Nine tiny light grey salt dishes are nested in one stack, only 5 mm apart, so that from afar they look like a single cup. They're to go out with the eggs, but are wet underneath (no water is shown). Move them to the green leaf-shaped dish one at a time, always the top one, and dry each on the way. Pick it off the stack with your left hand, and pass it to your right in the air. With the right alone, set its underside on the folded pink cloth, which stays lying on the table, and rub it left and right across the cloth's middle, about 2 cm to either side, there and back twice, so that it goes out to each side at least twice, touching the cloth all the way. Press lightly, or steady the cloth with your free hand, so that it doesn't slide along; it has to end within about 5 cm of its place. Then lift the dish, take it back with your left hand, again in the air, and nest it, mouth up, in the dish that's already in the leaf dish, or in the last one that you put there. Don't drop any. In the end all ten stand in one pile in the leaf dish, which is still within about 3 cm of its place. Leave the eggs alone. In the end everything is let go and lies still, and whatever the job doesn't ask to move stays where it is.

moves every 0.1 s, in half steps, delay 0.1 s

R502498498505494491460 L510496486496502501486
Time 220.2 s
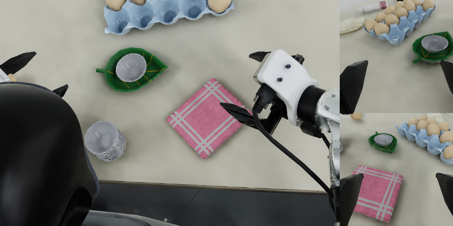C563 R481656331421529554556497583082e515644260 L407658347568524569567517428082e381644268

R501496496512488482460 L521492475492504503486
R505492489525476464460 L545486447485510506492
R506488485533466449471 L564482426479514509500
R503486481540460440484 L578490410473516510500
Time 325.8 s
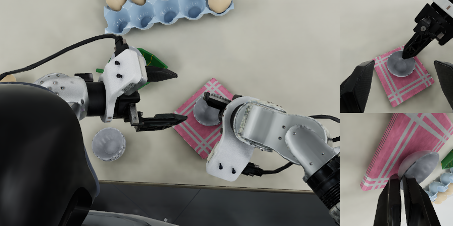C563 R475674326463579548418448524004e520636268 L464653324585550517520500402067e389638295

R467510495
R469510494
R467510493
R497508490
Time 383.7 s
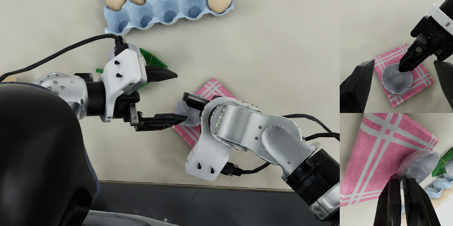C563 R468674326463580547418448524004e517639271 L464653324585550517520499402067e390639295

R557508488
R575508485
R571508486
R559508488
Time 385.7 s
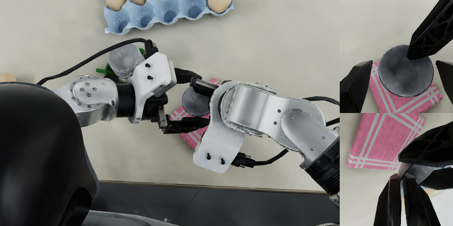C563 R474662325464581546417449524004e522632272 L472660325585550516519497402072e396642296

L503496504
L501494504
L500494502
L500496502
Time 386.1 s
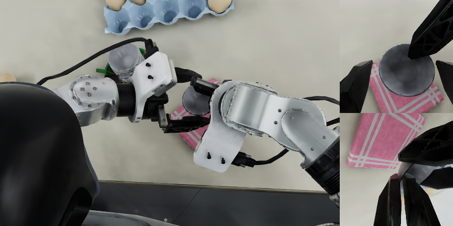C563 R474661325464581546417449525004e522632272 L472660326585550516520498402072e396642296

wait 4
L500498502
hold
L500498500500500500473
L500500500500500500473
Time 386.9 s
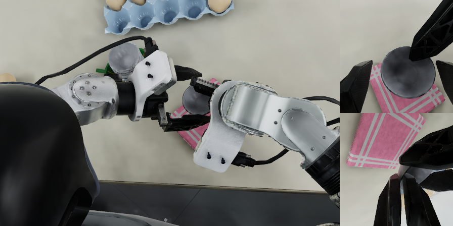C563 R474661325464581546417449525004e522632272 L472660326585550517520499402066e396642297

L500500500500500500485
L500500500500500500490
L500500500500500500490
L500500500500500500490
R500500500500500500516
R500500500500500500516
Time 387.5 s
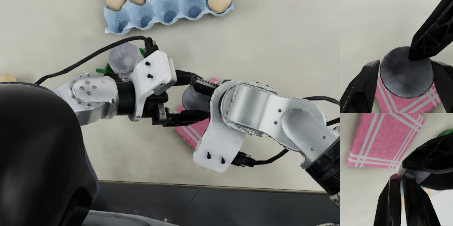C563 R474661325464581546417449525005e522632272 L472659326585550516519499402056e396642297

R500500500500500500512
hold
hold
hold
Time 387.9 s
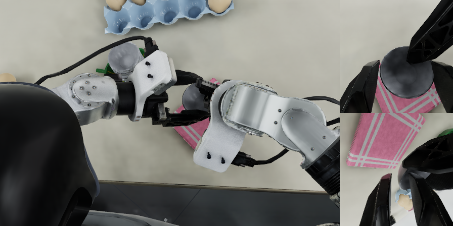C563 R474661325464581546417449525019e522632272 L472660326585550516519499402056e396642297

hold
R507486491
R514470482
R515464478 L486496512500494500490
R511464478 L473494524500488500490
R512478484500500502540 L441488553500474500490
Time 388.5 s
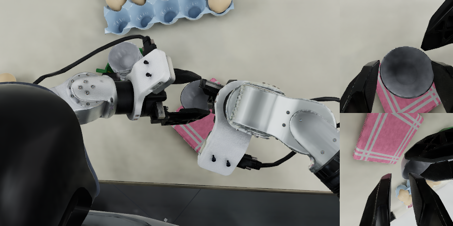C563 R476657322464581546417450524019e524629270 L470659327585550518521500402056e395641296

R513488490500500502540 L417486572498464498490
R525492490500500502540 L401486587498456498490
R535490487500500502527 L399488589498456498490
R539488487500500500514 L405494584500458498490
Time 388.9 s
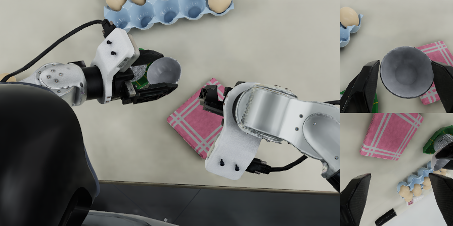C563 R480654320464581547417450524070e526626267 L456657340578551536542500409056e390639294

R535486489 L410500577500462498490
R525490492 L435506556500472498490
R518494496 L455508539500480498490
R508496499 L476506519500490500490
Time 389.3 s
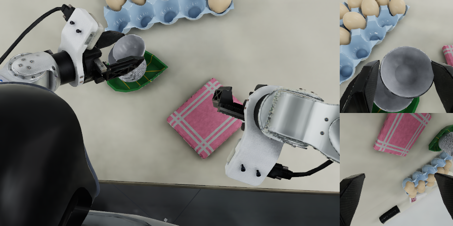C563 R485652317464581547417450524079e528622261 L443658352570551551560499420056e387638293

R506500501 L487504510
R504502501 L494502503
R504502501
R504502499
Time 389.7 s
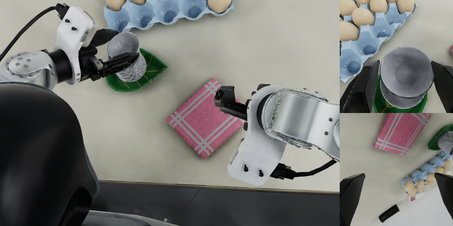C563 R486652317464581547417449523079e529621261 L441658354568551553562499421056e387638293

R504502499
hold
hold
hold
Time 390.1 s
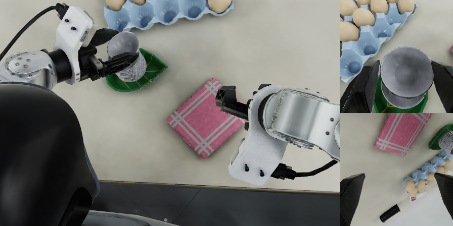C563 R486652317464581547417449524079e529621261 L441658354568550553562499421056e387638293

hold
L497504496
L493508493
L493518493
L495524495
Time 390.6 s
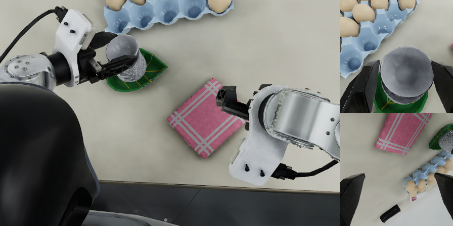C563 R486652317464581547417449524079e529621261 L439660353567551553562499422056e386639292

L499524496
L504520497
L506510497
L504506497
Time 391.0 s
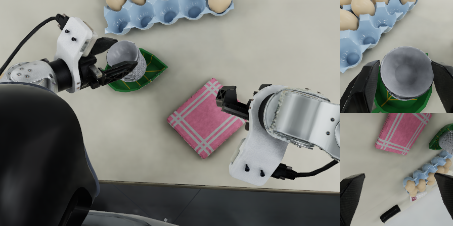C563 R486652317464581547417449524079e529621261 L439663353568550554562500422056e386640290

L504504497498502498514
L504504497498502498513
L502504498498500500509
L504502497
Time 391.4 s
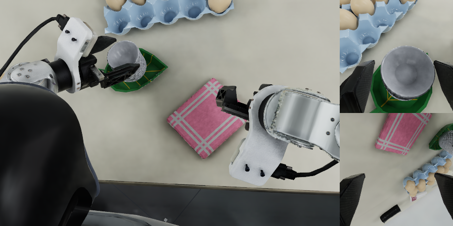C563 R486652317464581547417449524079e529621261 L439663353568550553562499422067e386640290

L504502497
hold
L502488500
L500474500
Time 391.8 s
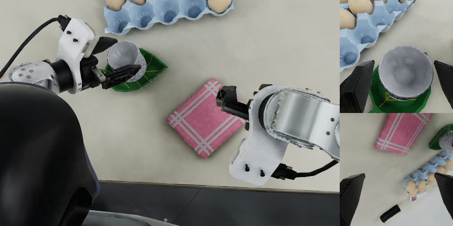C563 R486652317464581547417449524079e529621261 L439664353568551553562499422068e386640290

L493456495500500498512
L484444490500500498512
L468448474500500498506
L455456464
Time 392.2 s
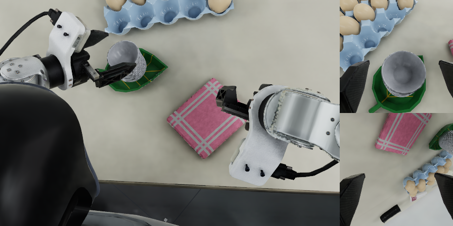C563 R486652317464581547417449524079e529621261 L437657351568551553562499421079e384638290

L459472465
L473478478
L486486490
L494492497
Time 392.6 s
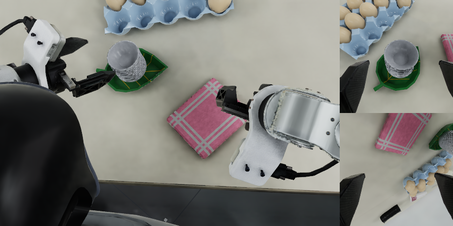C563 R486652317464581547417449524079e529621261 L431653346568551553562499422079e379635285

L498496500
hold
hold
hold
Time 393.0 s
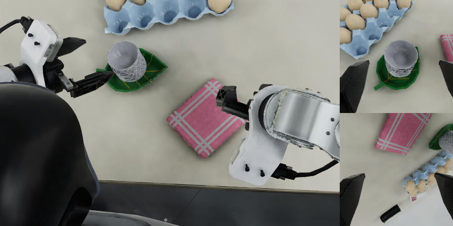C563 R486652317464581547417449524079e529621261 L431652346568550553562499421079e378635285

hold
hold
hold
hold
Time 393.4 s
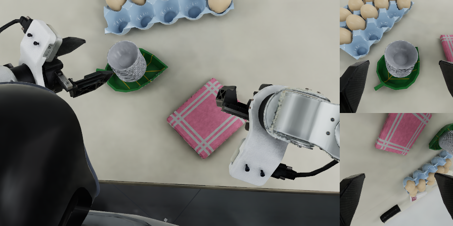C563 R486652317464581547417449524079e529621261 L430652346568550553562499421079e378635285

hold
hold
hold
hold
